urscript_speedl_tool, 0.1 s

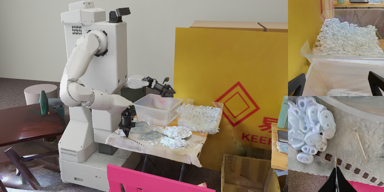R -110 880 1644, 0 100 5, 98 1 -20, 1. L 221 721 2016, 88 37 -30, -33 1 -95, 89. Camera 902, 0 34 94, 100 0 0

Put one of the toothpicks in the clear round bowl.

speedl(in_tool([0.005, -0.008, -0.080, -0.01, 0.08, -0.03]), a=5) # right
rq_move(255) # right
speedl(in_tool([0.000, 0.000, 0.000, 0.00, 0.00, 0.00]), a=5) # left
rq_move(2) # left
